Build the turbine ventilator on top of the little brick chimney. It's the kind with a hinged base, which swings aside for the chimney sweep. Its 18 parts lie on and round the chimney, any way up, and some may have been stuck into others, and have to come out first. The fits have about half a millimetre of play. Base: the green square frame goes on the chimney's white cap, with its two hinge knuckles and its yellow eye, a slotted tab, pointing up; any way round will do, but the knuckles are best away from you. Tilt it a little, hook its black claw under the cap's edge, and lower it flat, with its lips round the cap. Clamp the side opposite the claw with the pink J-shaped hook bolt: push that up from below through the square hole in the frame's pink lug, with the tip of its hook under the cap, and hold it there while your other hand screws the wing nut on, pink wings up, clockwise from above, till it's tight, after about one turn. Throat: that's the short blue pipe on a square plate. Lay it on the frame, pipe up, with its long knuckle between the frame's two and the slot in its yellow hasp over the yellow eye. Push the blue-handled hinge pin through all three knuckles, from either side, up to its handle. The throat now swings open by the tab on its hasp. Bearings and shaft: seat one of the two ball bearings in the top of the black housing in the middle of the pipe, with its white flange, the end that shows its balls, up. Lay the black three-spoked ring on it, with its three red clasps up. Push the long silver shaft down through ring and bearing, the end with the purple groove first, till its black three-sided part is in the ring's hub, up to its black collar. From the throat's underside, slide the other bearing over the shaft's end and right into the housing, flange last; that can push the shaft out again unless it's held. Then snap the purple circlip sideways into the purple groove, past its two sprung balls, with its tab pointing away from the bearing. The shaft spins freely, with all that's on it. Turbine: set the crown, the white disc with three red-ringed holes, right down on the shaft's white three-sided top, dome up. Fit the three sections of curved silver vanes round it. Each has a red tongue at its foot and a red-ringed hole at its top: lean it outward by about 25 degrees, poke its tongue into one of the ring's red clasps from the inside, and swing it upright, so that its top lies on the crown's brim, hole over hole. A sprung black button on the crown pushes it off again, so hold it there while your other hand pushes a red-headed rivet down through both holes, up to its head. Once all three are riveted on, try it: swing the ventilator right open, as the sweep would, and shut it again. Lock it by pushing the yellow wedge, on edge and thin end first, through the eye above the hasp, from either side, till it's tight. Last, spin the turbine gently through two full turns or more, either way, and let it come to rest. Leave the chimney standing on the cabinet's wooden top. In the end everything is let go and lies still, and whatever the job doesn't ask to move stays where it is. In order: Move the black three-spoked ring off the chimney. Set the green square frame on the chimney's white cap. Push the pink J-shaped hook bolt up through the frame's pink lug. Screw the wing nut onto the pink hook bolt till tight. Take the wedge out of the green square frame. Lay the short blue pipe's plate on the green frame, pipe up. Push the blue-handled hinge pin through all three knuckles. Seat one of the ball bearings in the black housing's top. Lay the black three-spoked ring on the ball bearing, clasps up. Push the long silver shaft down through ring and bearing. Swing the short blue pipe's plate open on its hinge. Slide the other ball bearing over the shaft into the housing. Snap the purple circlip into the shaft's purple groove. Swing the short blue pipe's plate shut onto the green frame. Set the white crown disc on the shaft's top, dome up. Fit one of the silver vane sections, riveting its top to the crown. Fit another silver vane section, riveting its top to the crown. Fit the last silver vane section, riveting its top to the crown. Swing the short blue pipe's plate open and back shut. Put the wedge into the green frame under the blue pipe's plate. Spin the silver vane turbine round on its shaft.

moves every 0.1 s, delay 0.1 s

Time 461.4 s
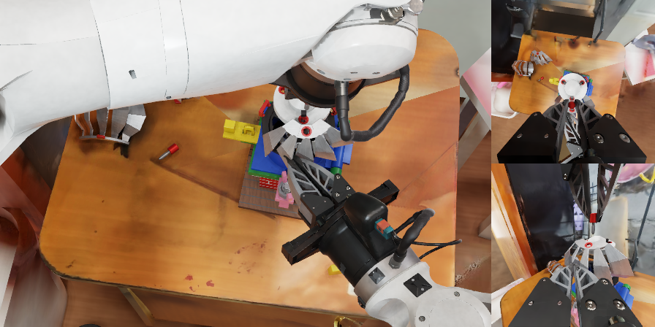C567 R512684329444513582583510555002e607632248 L517666340497597523600503501011e449590298

R499502498
R499502497
R500502495
R500502494498500500499
R500502494
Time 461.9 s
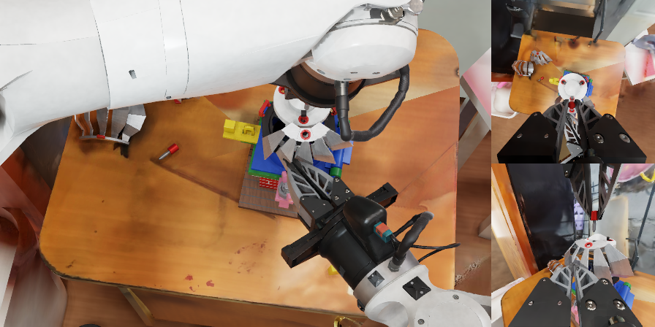C567 R511685328444513582583511555002e607632248 L517666340497597523600503501011e449590298

R500501496
R500501497
R500501498
R500501498
R500501498
R500501498
R500501498
hold
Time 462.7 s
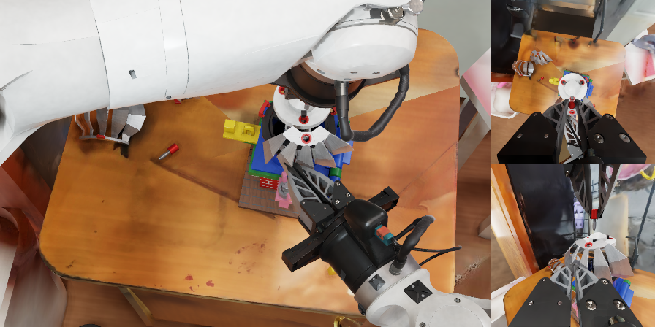C567 R511685327444514582583511555002e608632248 L517666340497597523600503501011e449590298

hold
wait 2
R500499501496499500499
R500498502492499500499
R500495505491499500499
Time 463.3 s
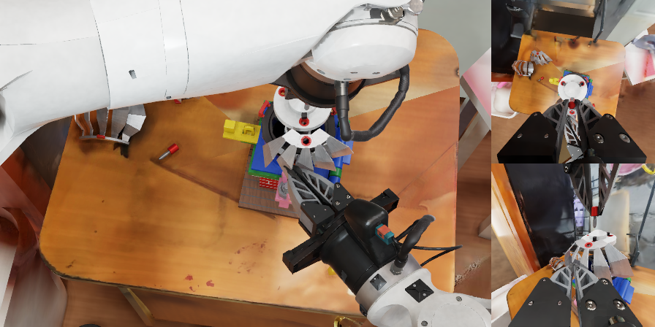C567 R512686326444518581583514555002e609631248 L518666340497597523600503501011e449590298

R500495505491499500499
R501496505493499500499
R500496505494500500499
R500496505494500500499
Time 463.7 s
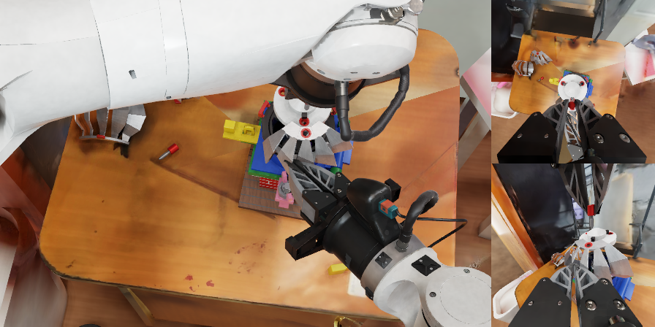C567 R512685328443529577582521553002e611627249 L518666340497597523600503501011e449590298

R500496505493500500499
R500496505493500500499
R500496505494500500499
R500496505493500500499
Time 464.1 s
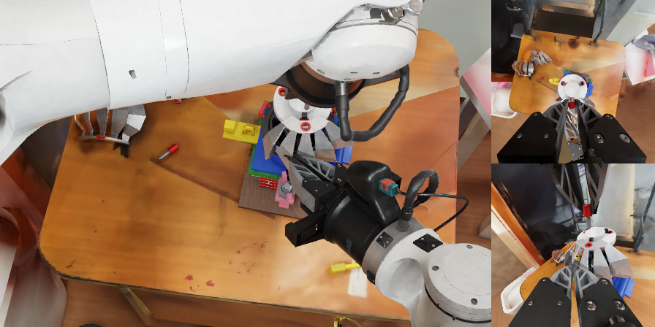C567 R512684329443536573582526551001e612625250 L518666340497597523600503501011e449590298

R500496505492500500499
R500496506492499500499
R500497506492500500499
R501498505495500500500
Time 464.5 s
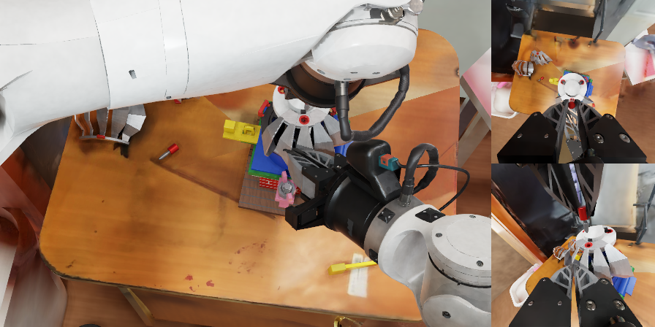C567 R511683330442546568582533547001e612623252 L518666340497597523600503501011e449590298

R501499503
hold
hold
hold
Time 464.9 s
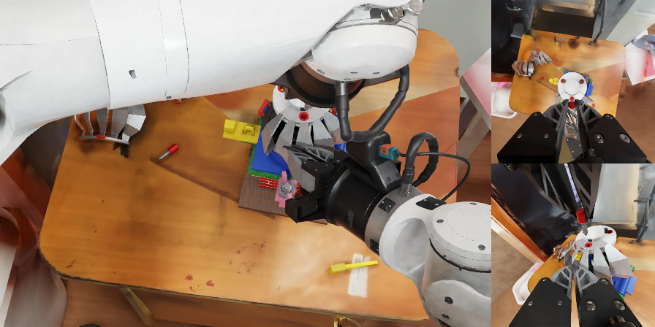C567 R511683331442547567581534547001e612623252 L518666340497597523600503501011e449590298

hold
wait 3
L500503501502500499490
L500505501504500499490
L498505500
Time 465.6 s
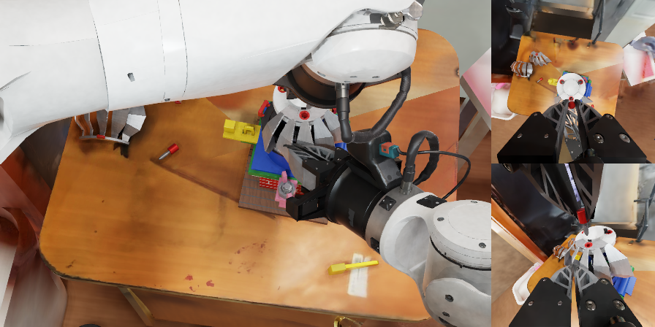C567 R512683331442547567582534547001e612623252 L518666340498597525600502501011e448590298

L498505499502500500490
L498506501503500500490
L498506500503500500490
L499505500
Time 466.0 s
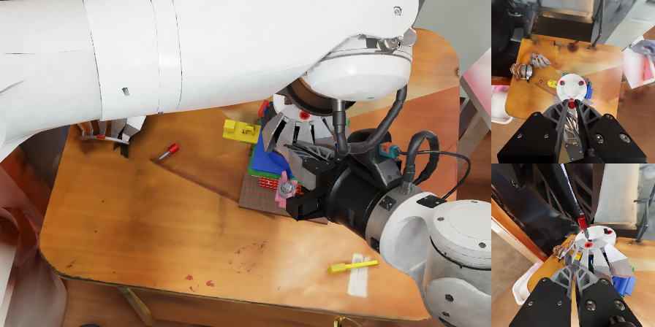C567 R512683331442547567582534547001e612623252 L518668340499596529600501501011e447591298

L498505500
L498505500
L499505500
L499504500e501497500
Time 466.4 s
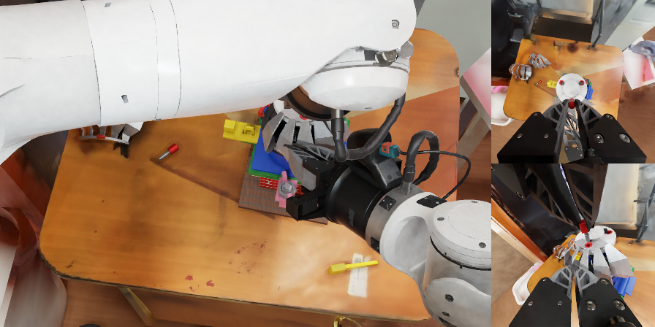C567 R512683331442547567582534547001e612623252 L518670340499595530600501501011e447591298

L499502500e501496500
L499501502
L499503501
L499504500
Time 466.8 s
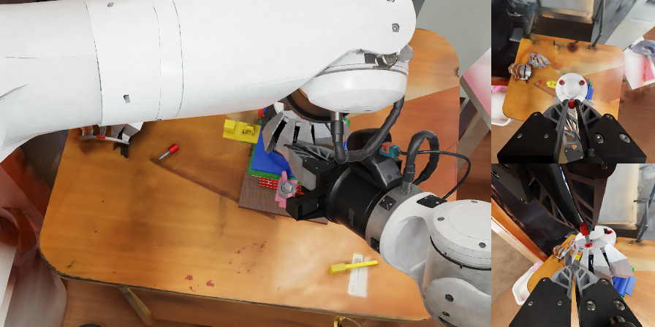C567 R512683331442547567582534547001e612623252 L518671340499595530600501501011e448590298

L499505500
L499505500
L499504500
L499504501
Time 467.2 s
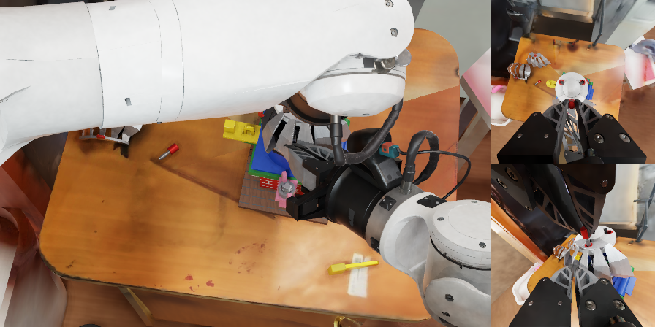C567 R512683331442547567582534547001e612623252 L518672340499595530600501501011e448591298

L499505501
L499505500
L499503500
hold
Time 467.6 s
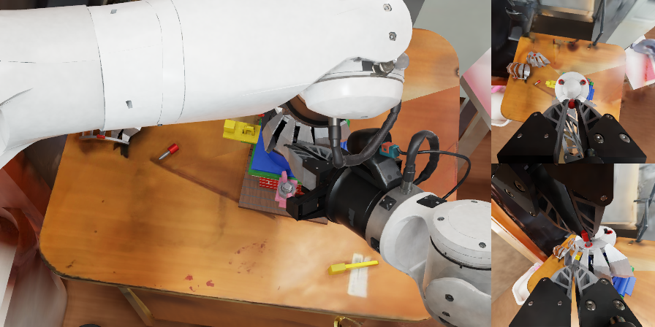C567 R512683331442547567582534547001e612623252 L517673340499595530600501501011e448592298

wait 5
L500501500
L500503500
L500504500
L500504500
L500503500
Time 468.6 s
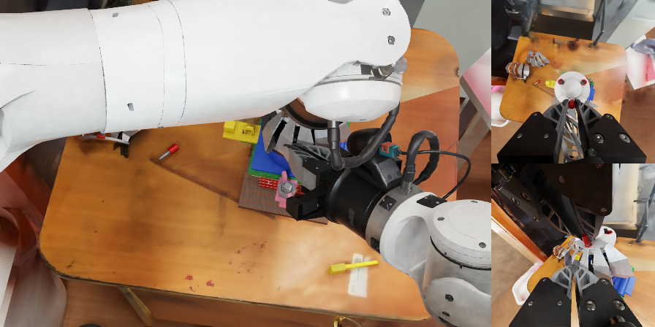C567 R512683331442547567582534547001e612623252 L517675340499595530600501502011e448592298

L500503500
L500503500
L500503500
L500504500
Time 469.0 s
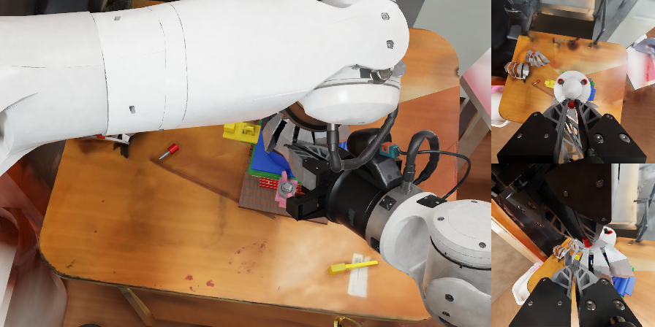C567 R512683331442547567582534547001e612623252 L517676340499595530600501502011e448593298

L500503500
L500503500
L500503500
L500503500
L500503500
L500503500
L500502500
L500502500
L500503500
L500503500
L500502500
L500502500
L500503500
L500503500
R500500499500500500514 L500501500
R500500499500500500508 L500500500
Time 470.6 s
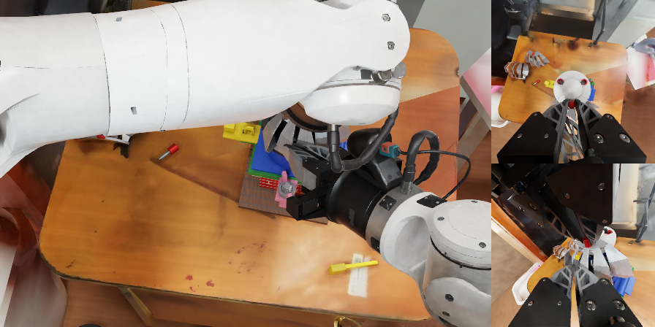C567 R512683331442547567582534547003e612622252 L517676340499595530600501501011e448593298

R503497495
R506494491
R503496493
R503496492
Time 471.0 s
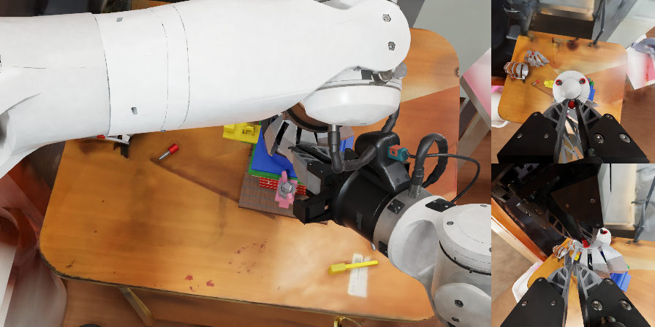C567 R514681329443547567582533547008e614620250 L518676340499595530600501501011e448593298

R506494490
R507494490
R506494489
R506494488
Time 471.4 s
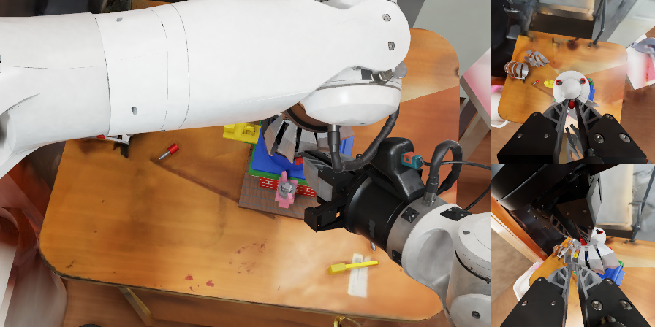C567 R517679326443547567582533547008e616617248 L518676340499595530600501501011e448593298

R505494489
R501497493 L499500501500500500514
R499499496
R498500497
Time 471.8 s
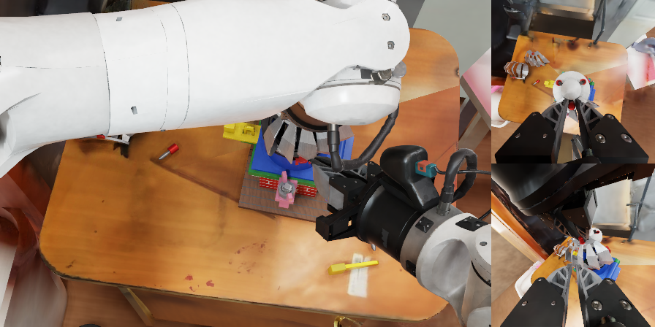C567 R518678324443547567582533547008e618615246 L517676340498595530600501502017e448593298

R498500497 L502499499500500500491
R498500498 L502499499500500500489
R499500498 L502500499500500499494
R499500498 L502500499
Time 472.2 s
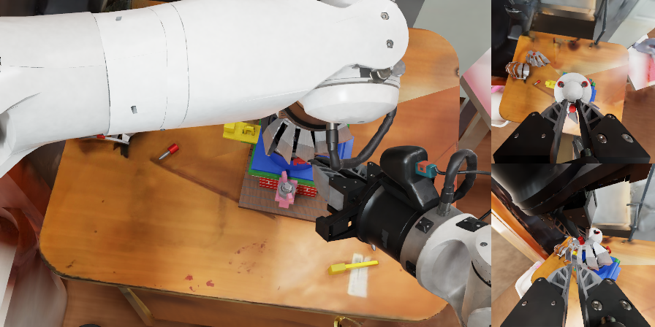C567 R518677324443547567582533547008e618615246 L517676341498595530600501502013e448593298

R499500498 L502500499
R498500498 L502499499
R498500498 L504499499500496500500
R499500498 L505499499500492500500
R499500498 L506499499500491499500
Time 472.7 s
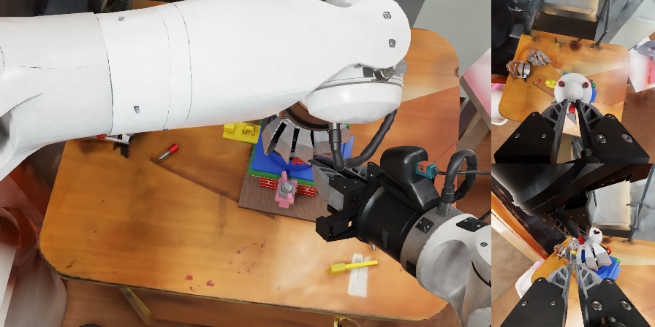C567 R518677324443547567582533547008e618615246 L517676340497595530600501506013e449593298

R499500498 L504499500500490500500
R499500499 L505500500500490500500
L506500500500490499500
L504499501500490500500
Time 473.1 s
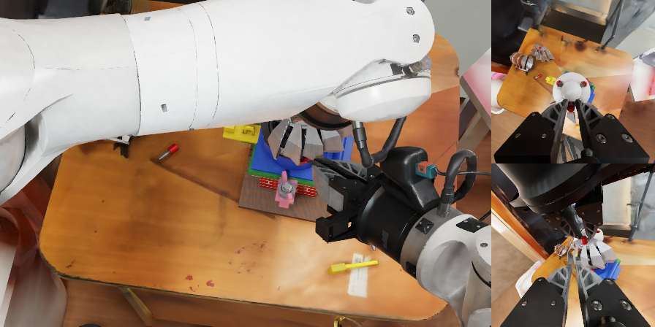C567 R518677324442547567582534547008e618615246 L519676341492595530597501523013e454595298

L505499501500491500500
L505499501499490499500
L504500501499490499500
L504499502500490500500
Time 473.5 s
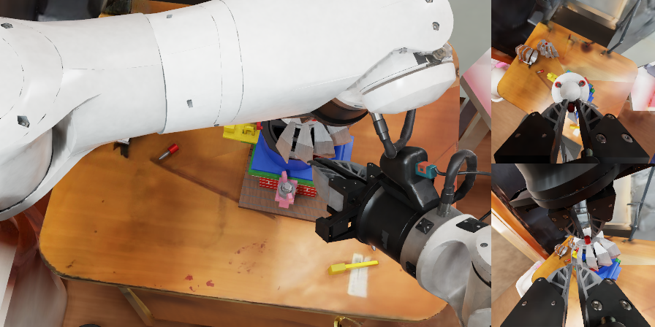C567 R518677324442547567582534547008e618615246 L520676342488595528593501537013e458596298

L504499501500490500500
L504499501500490499500
L504500501500490500500
L503500500500494500500
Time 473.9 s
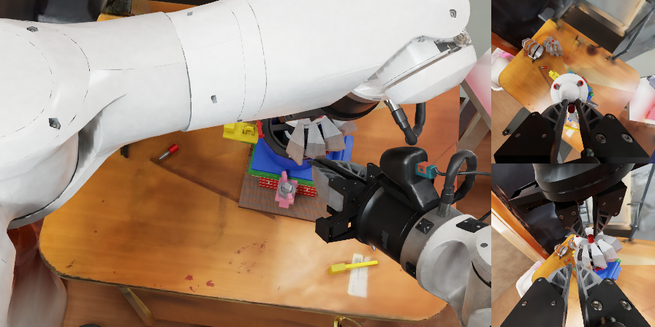C567 R518677324442547567582534547008e618615246 L521676342483595526586501550013e461596297

L502500500
hold
hold
L502499499
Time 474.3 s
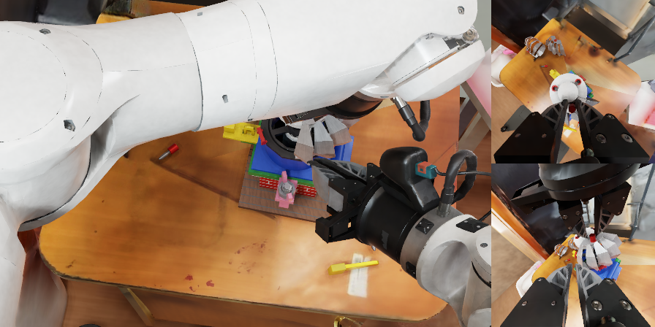C567 R518677324442547567582534547008e618615246 L521676342483595526586501552013e463596297

L502499499
hold
L502496498
L502492497
L502490498
L501493499
L501494499
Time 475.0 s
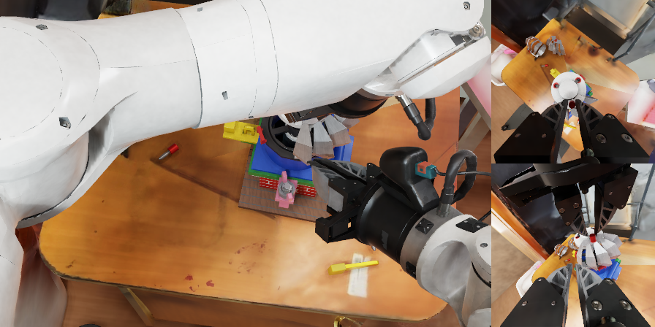C567 R518677324442547567582534547008e618615246 L522674341483595526586501552013e463595297

L501493499
L501493499
L501494499
L501494499
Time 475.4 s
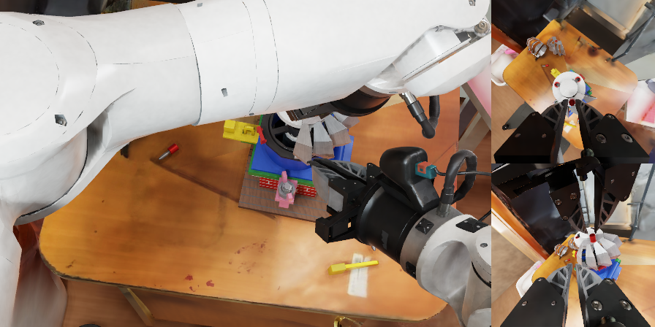C567 R518677324442547567582534547008e618615246 L522672341483595526586501552013e463594297

L501494499
L501494499
L501495499
L501495499
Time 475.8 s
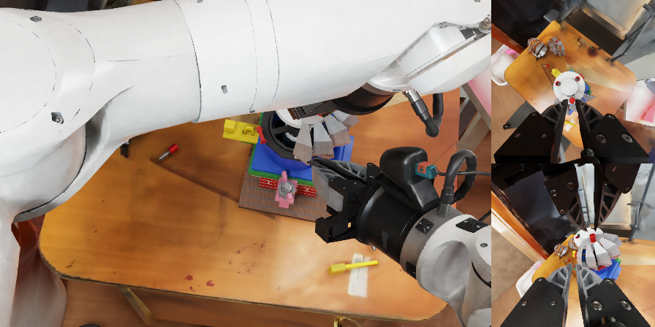C567 R518677324442547567582534547008e618615246 L523670340483595526586501552013e463593297

L501495499
L501495499
L501495499
L501495499
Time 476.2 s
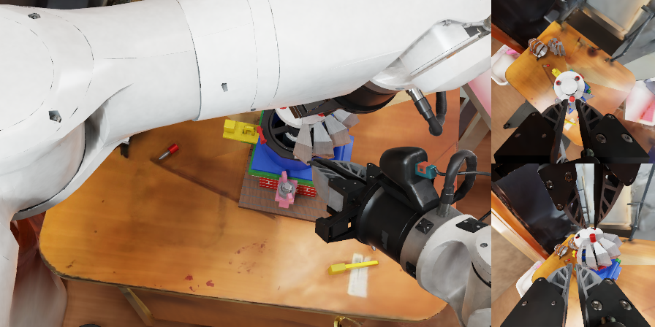C567 R518677324442547567582534547008e618615246 L523668340483595526586501552013e463593297

L501495499
L501495499
L500495500
L500497500
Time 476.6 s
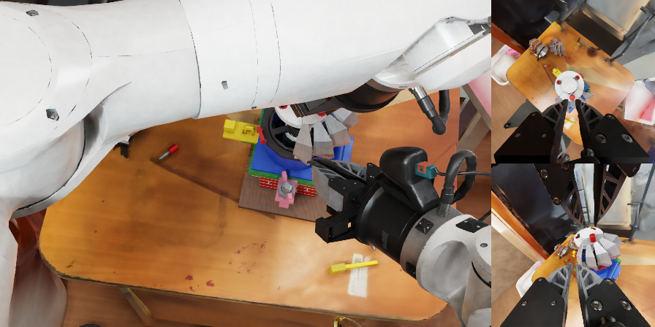C567 R518677324442547567582534547008e618615246 L523667340483595526586501552013e462592297

hold
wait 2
L495497501500506500500
L489495503501511500500
L489494504502511499500
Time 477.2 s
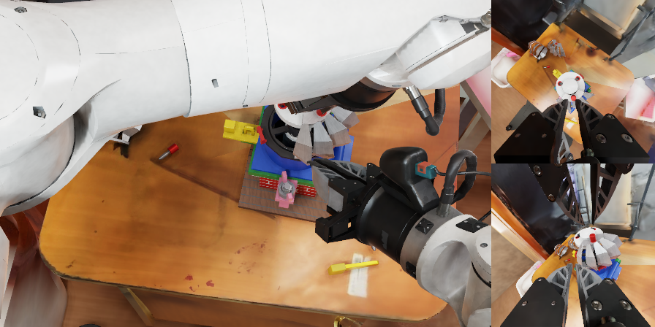C567 R518677324442547567582534547008e618615246 L521666340486595527589501545013e459591298

L490496502502512499515
L488498503502512500515
L486499503503512500508
L492500502502507500500
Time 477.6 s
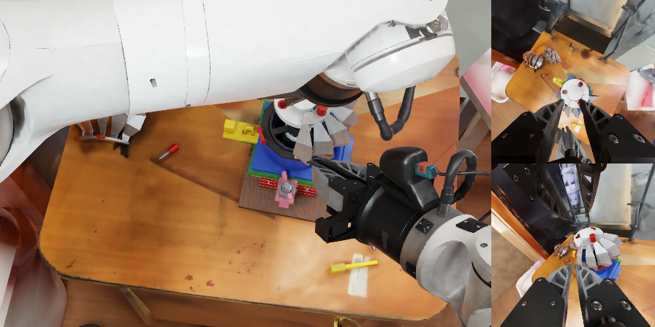C567 R518677324442547567582534547008e618615246 L516665342492594532596498529028e450590298

L492501501501507500500
L490502502501510500500
L485502504502510500500
L489502502502508500500
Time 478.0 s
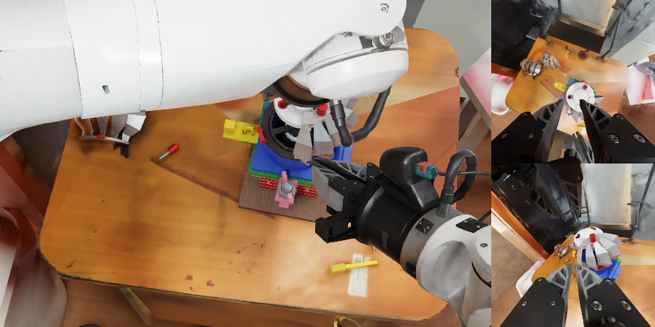C567 R518677324442547567582534547008e618615246 L512665343496594534598498517028e443588297

L489503502501507500500e486492497
L488504502501509500500e485493497
L486504503502509500500
L487506502502509500500
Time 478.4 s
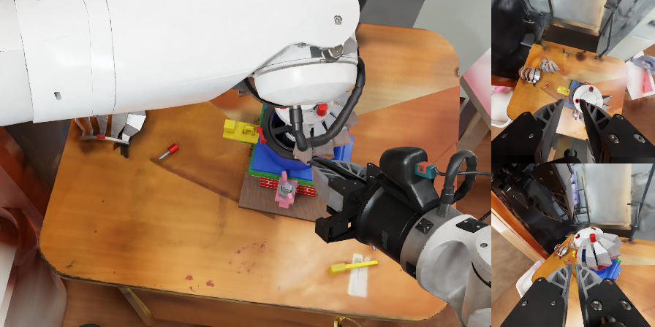C567 R518677324442547567582534547008e618615246 L507666344501593537600497506028e437587296

L492504501501506500500
L492504501500505500500
L490506503501507500500
L486508503501507500500
